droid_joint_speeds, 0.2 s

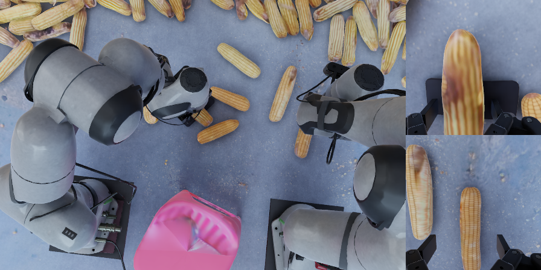R joints -7 5 3 -161 -1 166 9, 365 -358 140, -1 0 -100, -24 -97 0, 84. L joints -27 36 -7 -138 30 172 -116, 351 44 24, 0 1 -100, 79 -61 0, 75. Camera 71 -16 1304, 15 2 -99, 11 -99 0

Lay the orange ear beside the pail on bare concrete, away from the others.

[0.00, 0.00, 0.00, 0.00, 0.00, 0.00, 0.00, 0.05, 0.00, 0.00, 0.00, 0.00, 0.00, 0.01, 0.00, 0.15]
